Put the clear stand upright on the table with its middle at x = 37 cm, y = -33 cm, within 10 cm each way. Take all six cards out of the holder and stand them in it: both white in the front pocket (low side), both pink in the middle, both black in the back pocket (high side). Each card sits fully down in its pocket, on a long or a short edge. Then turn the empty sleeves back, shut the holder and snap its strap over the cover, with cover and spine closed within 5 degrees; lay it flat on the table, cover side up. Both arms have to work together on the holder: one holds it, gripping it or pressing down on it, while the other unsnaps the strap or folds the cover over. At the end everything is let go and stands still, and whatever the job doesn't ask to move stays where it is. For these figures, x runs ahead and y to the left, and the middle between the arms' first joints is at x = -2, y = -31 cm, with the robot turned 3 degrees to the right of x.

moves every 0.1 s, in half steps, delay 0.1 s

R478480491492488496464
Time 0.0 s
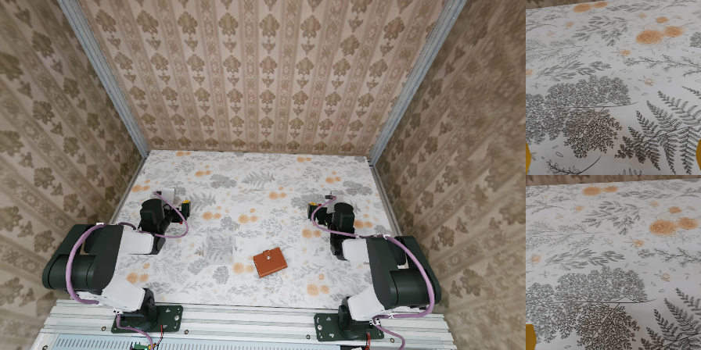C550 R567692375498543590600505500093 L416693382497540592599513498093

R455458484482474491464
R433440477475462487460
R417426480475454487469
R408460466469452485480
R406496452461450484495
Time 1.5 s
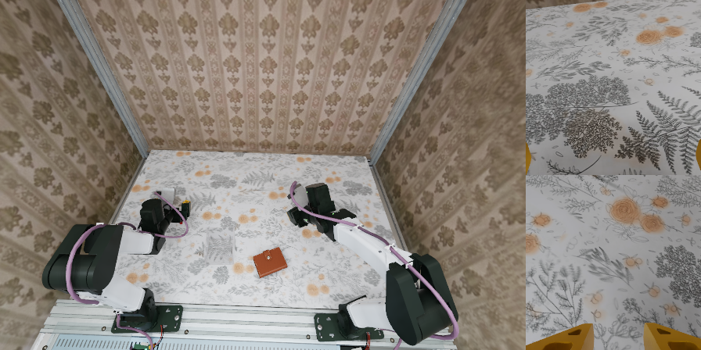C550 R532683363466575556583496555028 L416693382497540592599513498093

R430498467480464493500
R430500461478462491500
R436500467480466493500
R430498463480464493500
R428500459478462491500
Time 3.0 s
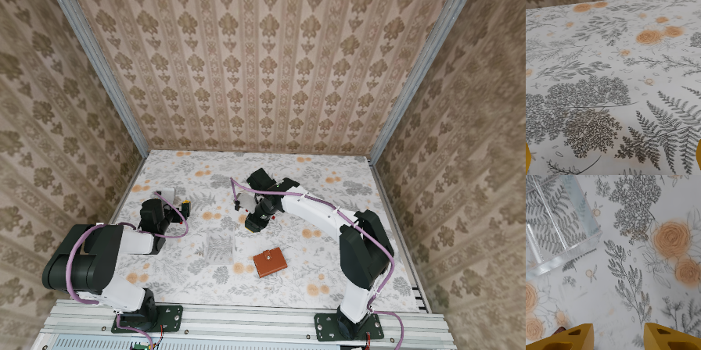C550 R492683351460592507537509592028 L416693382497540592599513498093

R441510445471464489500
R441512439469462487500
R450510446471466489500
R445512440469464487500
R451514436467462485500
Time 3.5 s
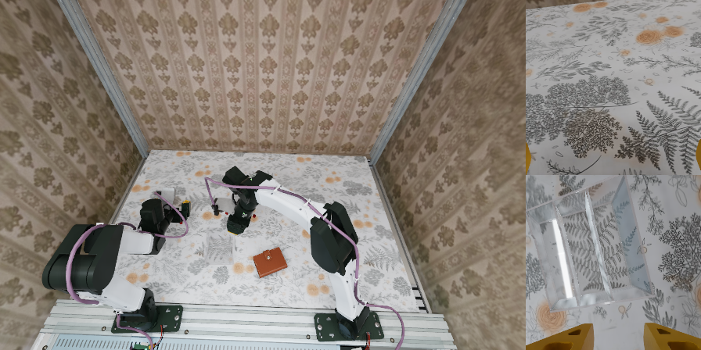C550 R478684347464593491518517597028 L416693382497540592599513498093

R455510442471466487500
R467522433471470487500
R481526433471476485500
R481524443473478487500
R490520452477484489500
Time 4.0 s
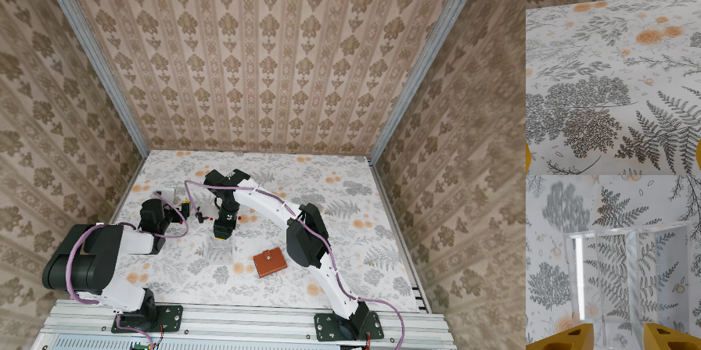C550 R467687342471593477502524597028 L416693382497540592599513498093

R500522456482490491500
R506522456484494491500
R504524460486494493500
R502524462486496495500
R498524466488496497500
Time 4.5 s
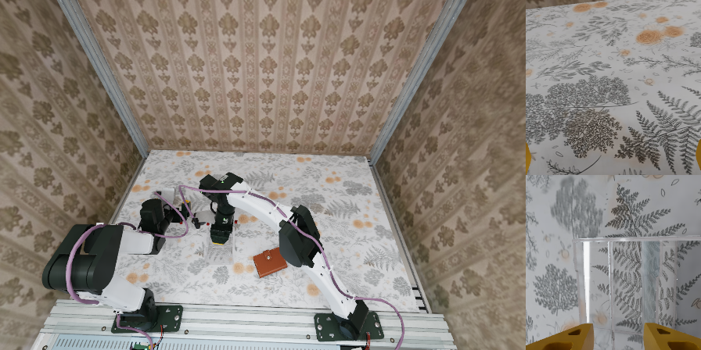C550 R465691338476593472499529596028 L416693382497540592599513498093

R495520470490496498500
R493518470490498500500
R493512472490498500500
R497508472490498498500
R497498476490498500500
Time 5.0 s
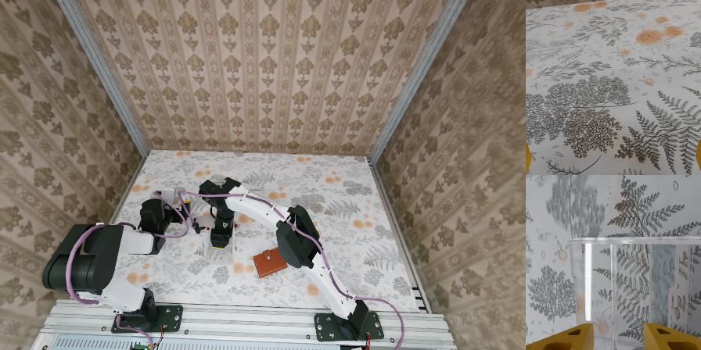C550 R465695337476593471498529596028 L416693382497540592599513498093

R497498476490498500500
R499498476490498498500
R499498476490498498500
R499498476490498498500
R499498476490498498500
R499498476490498498500
R499498476490498498500
R501498478492500498500
R503500482492500496500
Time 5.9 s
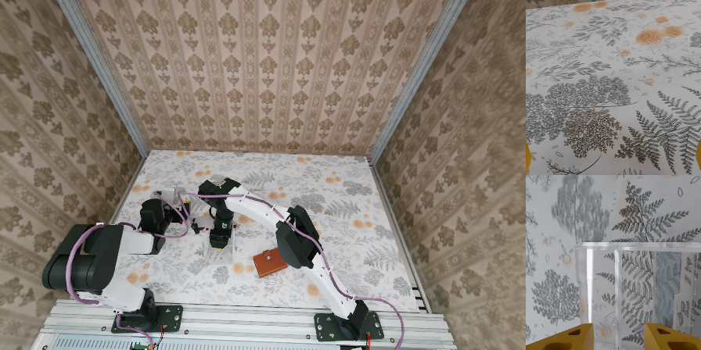C550 R464695336475592470497530595028 L416693382497540592599513498093

R505500488494500496500
R508502492496502496500
R508502494
R508502494
R508502494
R508502494
R508502494
R506502494
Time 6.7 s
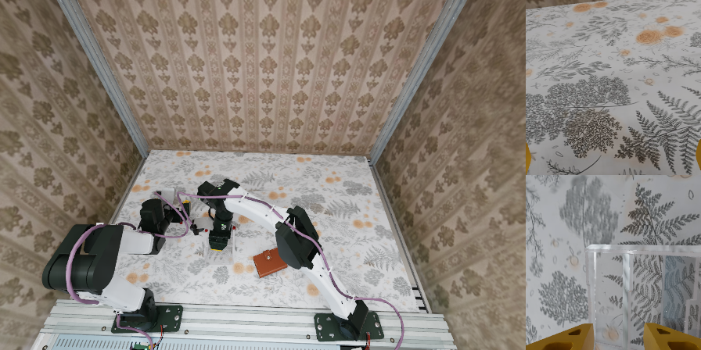C550 R464695335476592469497532595028 L416693382497540592599513498093

R506498496
R504496496
R504496496
R504496496
R502496498
R502496498
R502494498
R502494498
R502494498
R502494498
R505502488
R507506482
R507508478
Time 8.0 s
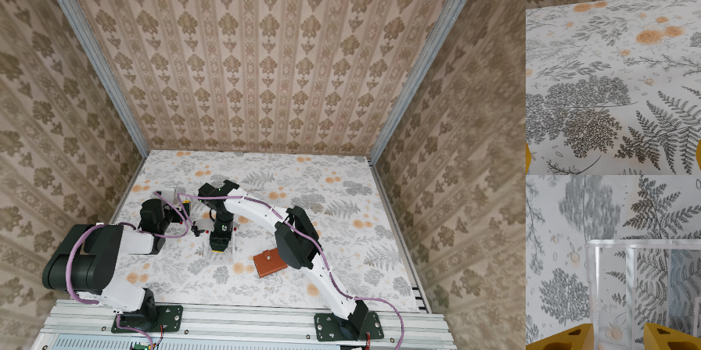C550 R465697333478592466499534594028 L416693382497540592599513498093

R496488492504498508500
R492486498506498510500
R492488498506498510500
R494492494506498510500
R494492490506498508500
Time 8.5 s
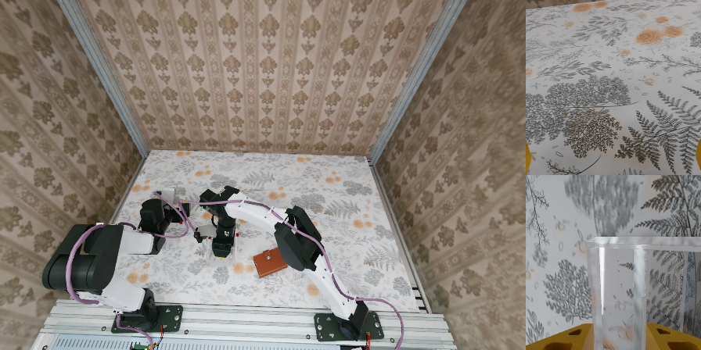C550 R467700330480591465499536593028 L416693382497540592599513498093

R494494490506498508500
R492492494504500506500
R492490498504500506500
R492490502504500506500
R492490502504500506500
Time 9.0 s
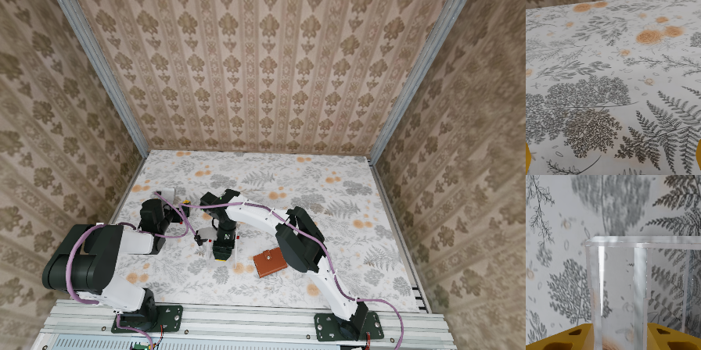C550 R467700328479591465498535594028 L416693382497540592599513498093

R492490502504500506500
R492490502504500506500
R492490502504500506500
R492490502504500506500
R492490502504500506500
R492490502504500506500
R494490504
R496490504
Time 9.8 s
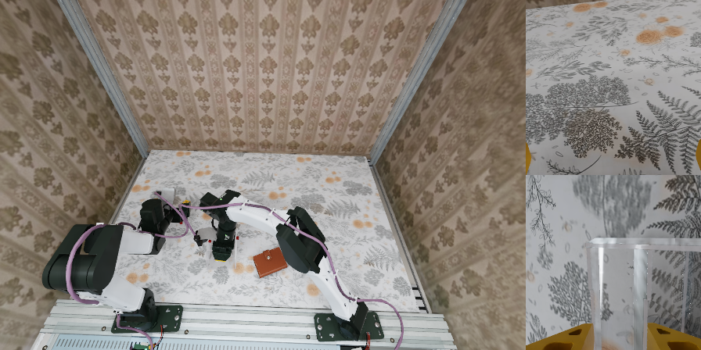C550 R467700328478591466498534594028 L416693382497540592599513498093

R496490504
R496490504
R496490504
R496490504
R496490504
R496490504
R496490504
R498492504
R498494504
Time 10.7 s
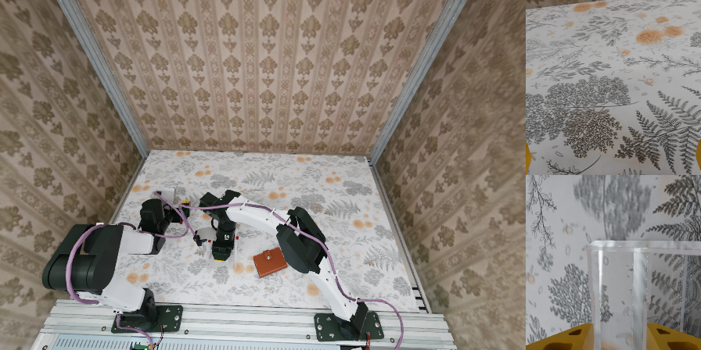C550 R466700328477591467498534594028 L416693382497540592599513498093

R500494504
R500496502
R500496502
R500496502
R500496502
R500496502
R502496502
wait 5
R498508498
R496514496
R496520494
R494516494
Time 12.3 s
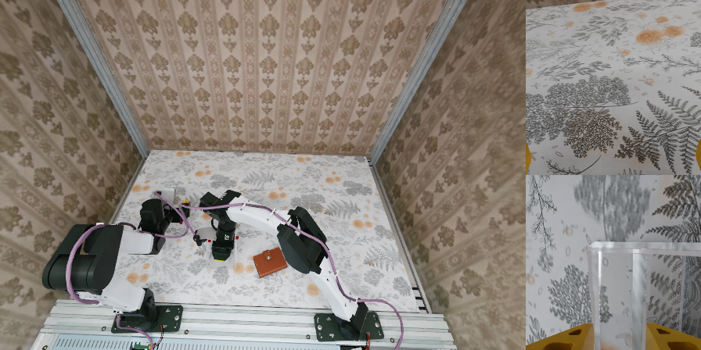C550 R466700328477591467497533594028 L416693382497540592599513498093

R494518494
R492524492
R492530490
R491534488
R494534490
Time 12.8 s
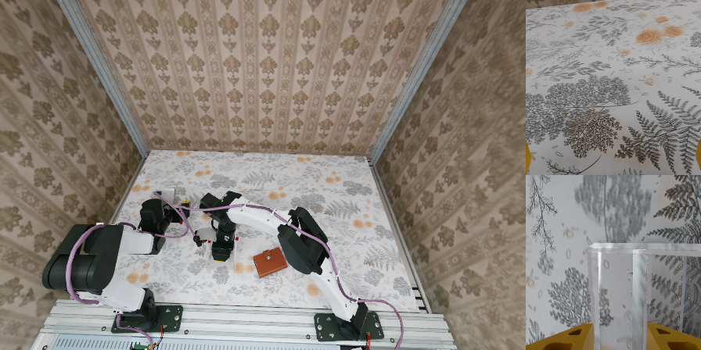C550 R466700328475591468498533594028 L416693382497540592599513498093

R496534490
R498534492498498494500
R498534492498498494500
R498534492498498494500
R498534492498498494500
R498534492498498494500
R500534494498498494500
R500534494498498494500
R502534496498498492500
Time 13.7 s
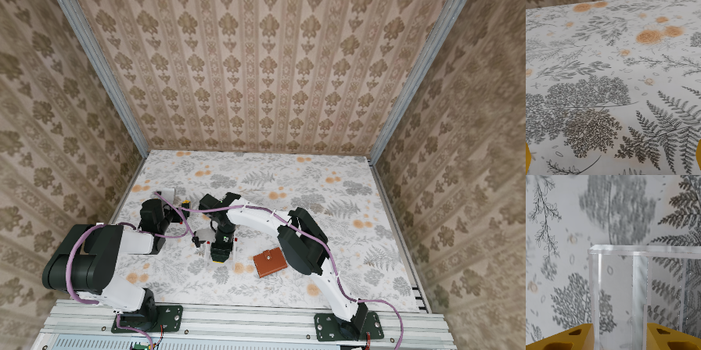C550 R465700327474591468497533594028 L416693382497540592599513498093

R502534496498498492500
R504534496498498492500
R504534498498500492500
R504534498498500492500
R504534498498500492500
R504534498498500492500
R504534498498500492500
R504532498498500492500
R504532498498500492500
R504532498498498492500
R504532498498498492500
R504532498498498492500
R504532498500498492500
R504532498500498492500
R506532498500498492500
R504530498500498492500
R504532498500498492500
R506532498500498492500
R506532498500498492500
R506532498500498492500
R504532498500498492500
R504532498500498492500
R504532498500498492500
R504532498500498492494
R506532498500498492494
R506532500500498492494
R506524500500500494488
R508522500500500494488
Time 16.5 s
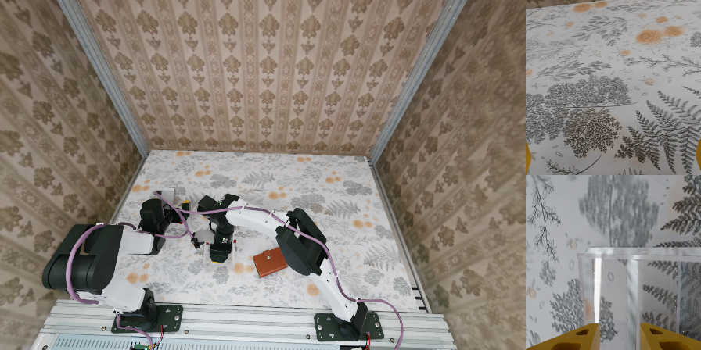C550 R464702326474591468497533594016 L416693382497540592599513498093

R508516502500500494491
R508502504500500496494
R508500504500500496495
R508498504
R508498504
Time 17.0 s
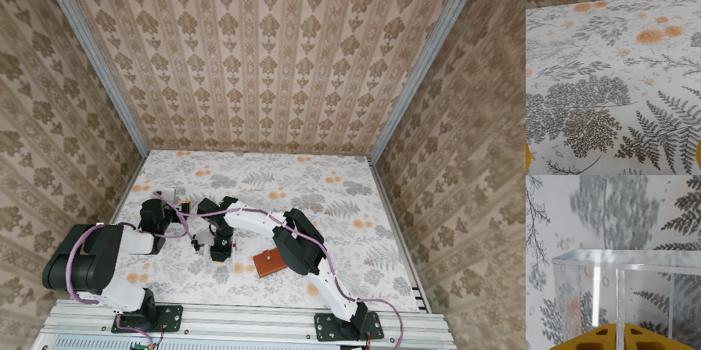C550 R464704326475591467497533594002 L416693382497540592599513498093

R508498504
R508498504500500498504
R508498504
R508498502
R508498502
R508498504
R508498502
R508498504
R508498504
R508498504
R508498502
R508498504
R508498502
R508498502
R508482502
R508466502
R510456510500502498500
R511446516500506498500
R512448536502522502500
R516458551502536502500
R523464567502550502500
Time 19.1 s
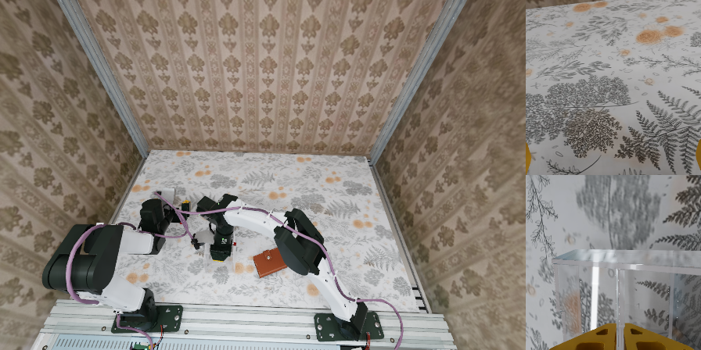C550 R465702327477592467502534594002 L416693382497540592599513498093

R528462579504556506500
R526456583506560508500
R528452585510562508500
R530452585510562508500
R534452585510562508500
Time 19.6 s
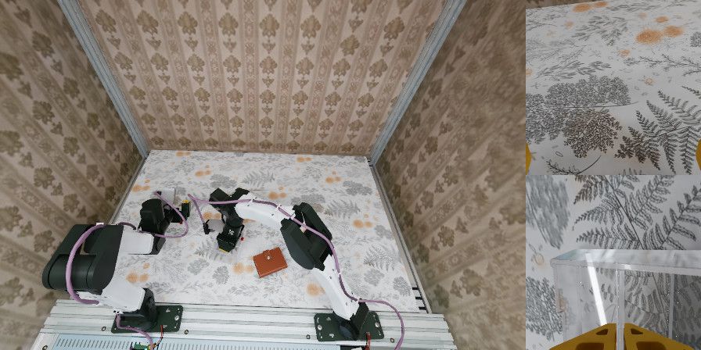C550 R471704336471592473530536589003 L416693382497540592599513498093

R538452584512562509500
R542452584512564509500
R546452580512564507500
R546450580512564507500
R550450578512564507500
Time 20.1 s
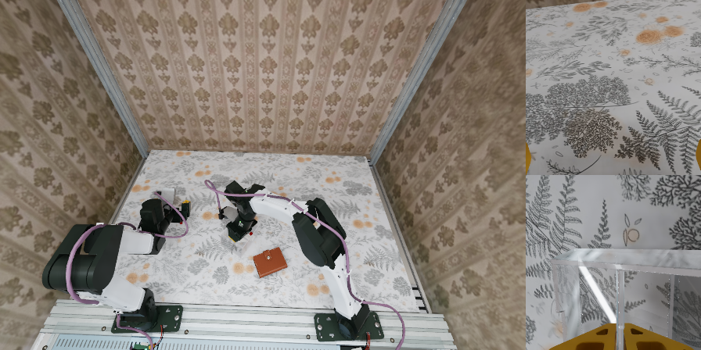C550 R479704347466593484559534573003 L416693382497540592599513498093

R553450576514564507500
R559450575514564507500
R563450573514562507500
R567450573516562507500
R571450571516562507500
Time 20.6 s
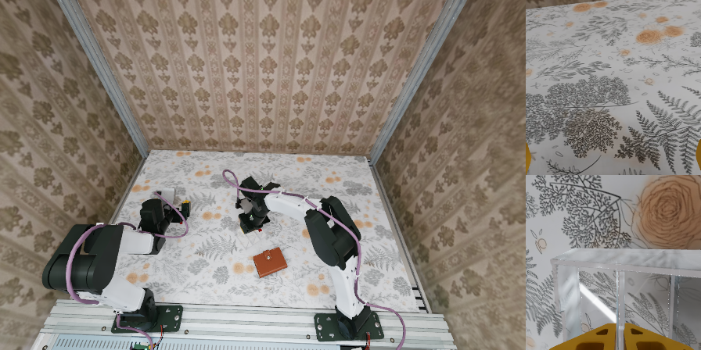C550 R490704354464593496581533549003 L416693382497540592599513498093

R575448567516564507500
R577448567518564505500
R555448556518548505500
R550450554520546505500
R546450552520546505500
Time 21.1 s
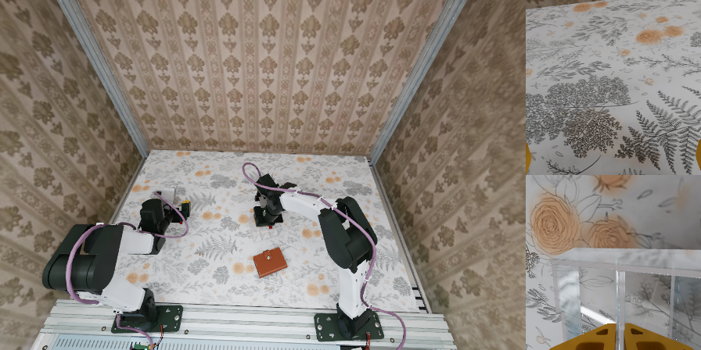C550 R503704360466594508593532521002 L416693382497540592599513498093

R544452546518542505500
R540458546518532505500
R534466543518520505500
R528474537518514505500
R524480533516512503500
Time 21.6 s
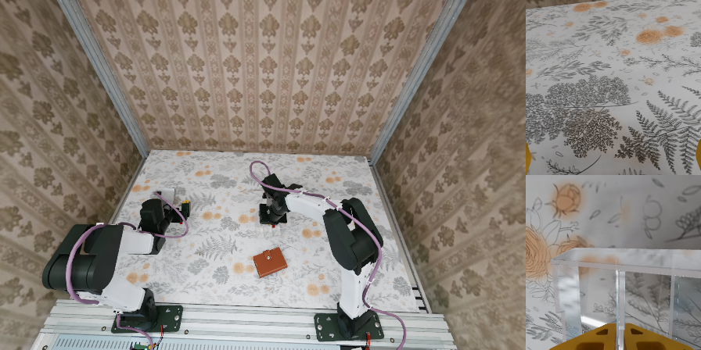C550 R507704363467593514594532507002 L416693382497540592599513498093

R521484529516510501500
R521484527514510501500
R523488523512510499500
R523494521510510500500
R523500519510508500500
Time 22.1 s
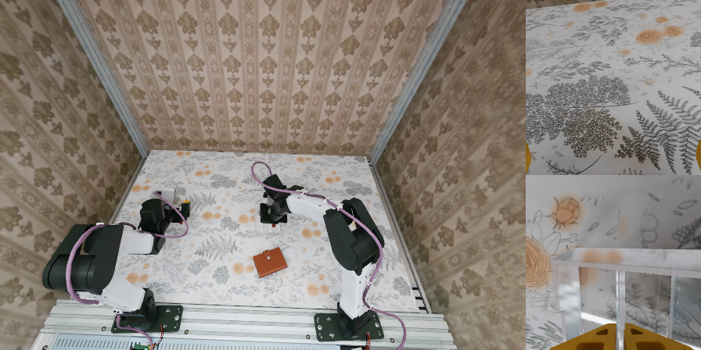C550 R507704364466592518594533507002 L416693382497540592599513498093

R523500519508508500500
R523500515506508500500
R523498513506508498500
R523498513504508498500
R523498511504508498500
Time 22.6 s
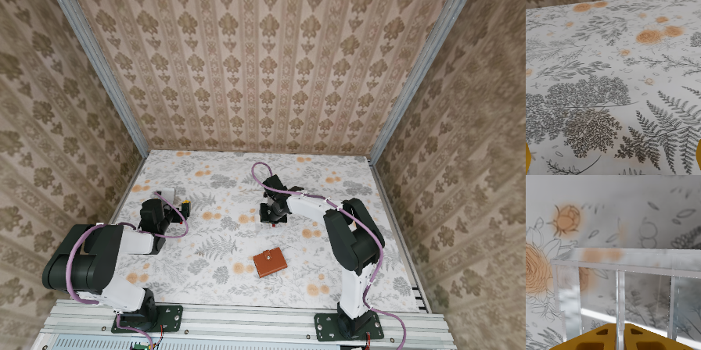C550 R507705365466592520594533508002 L416693382497540592599513498093

R523498511504508498500
R523498511504508498500
R523498511504508498500
R523498511504508498500
R523498511504508498500
R523498511504508498500
R520498509502506498500
R520498509502506498500
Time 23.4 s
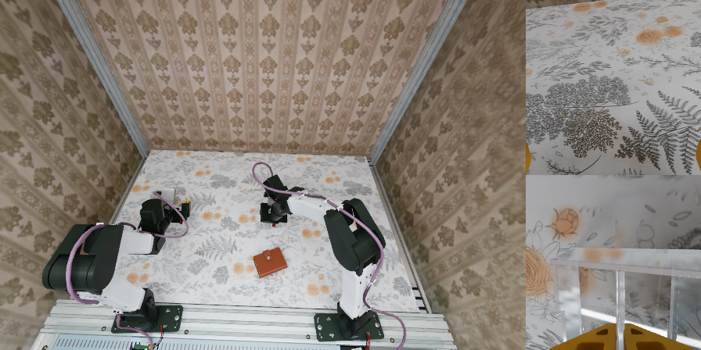C550 R508705366466592521594534507002 L416693382497540592599513498093

R518498507
R518498507
R518498507
R518498507
R518498507
R518498507
R516498505
R510498502
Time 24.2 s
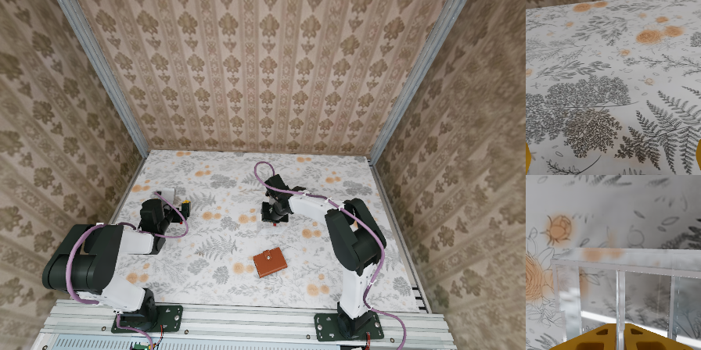C550 R509705367466591522594534504002 L416693382497540592599513498093

R506498500
R502498498
hold
hold
hold
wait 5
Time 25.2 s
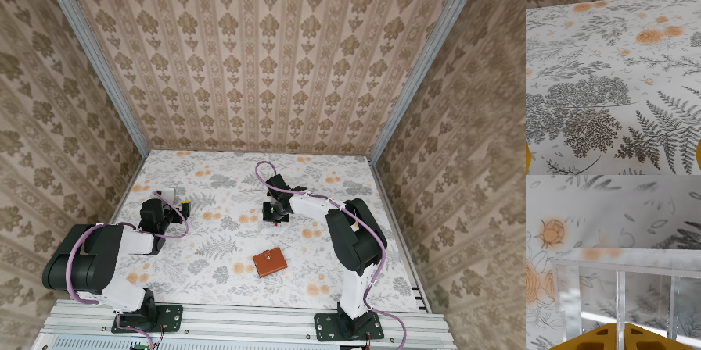C550 R510705367467592522594533503002 L416693382497540592599513498093

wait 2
R500498498502498498514
R500498500502498500512
R498498500502498500507
R496502498
R496502496
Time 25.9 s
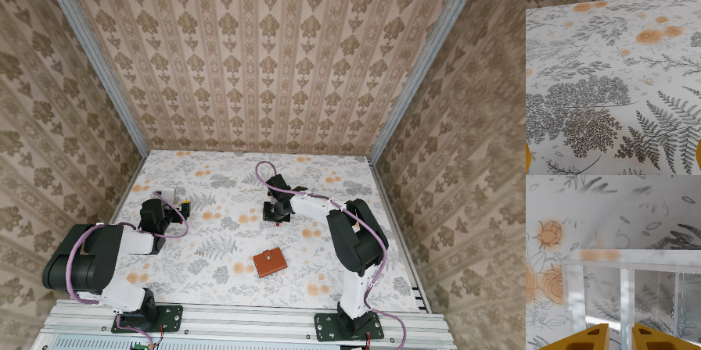C550 R511704367468592524595532504011 L416693382497540592599513498093

R496502496
R496502496
R496502498
R496504496
R496502496
R494502496
R496504496
R496502498
R496502496
R496502496
R494502496
R494502498
R496502496
R496502498
R500492494 L523488485490508500500
R504480492 L547474472482518501500
R506474490 L557464467480522501500
R508460490 L568464465476526501500
R507448488 L576486457468530503500
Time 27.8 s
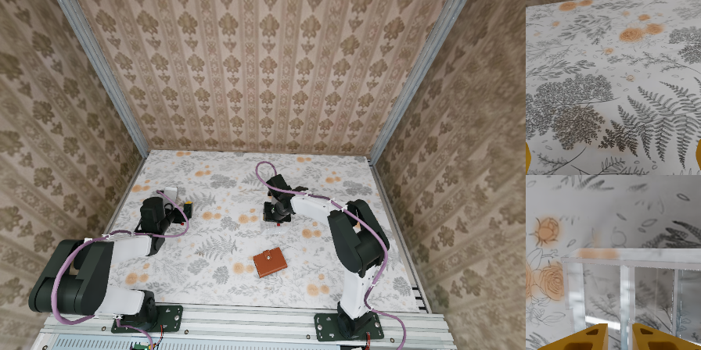C550 R512704366469592523595530505012 L421689379502544590599512491093

R504444494500500508500 L566508455466526504500
R502430496504500510500 L566512449466528506500
R502420498504498510500 L568512447466528508500
R498418498505498512500 L570502451470526507500
R498418502507492512507 L574496451472528507500
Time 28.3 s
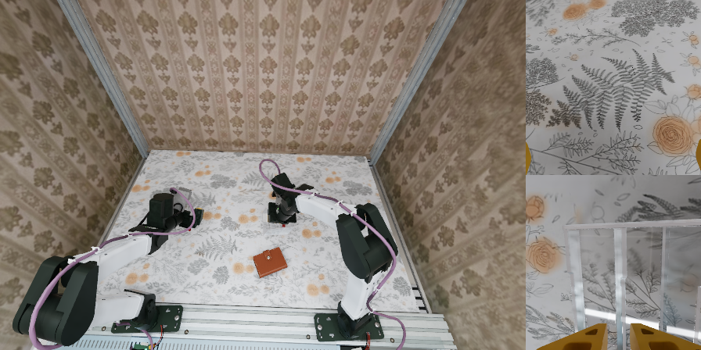C550 R517699362473594519596527503012 L435689371515560579596511473093

R496418508509488514507 L572496449472526509500
R491420512511484516500 L564498449474524509500
R491424516513474515513 L564496447472524509500
R489428517515464517512 L564498445470524511500
R485432517513464517506 L558498451472520511500
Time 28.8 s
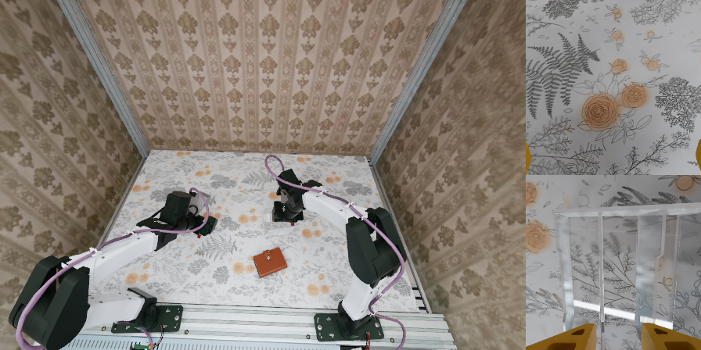C550 R522694361474595516596524512031 L452688362527573563587510452093

R485434517515460519509 L560506449471520513500
R483434517515456519509 L558516443469520517500
R481438517515458521505 L552514448471518517500
R481438519517456521500 L552510448471518517500
R481442517517454523500 L552508448471516519500
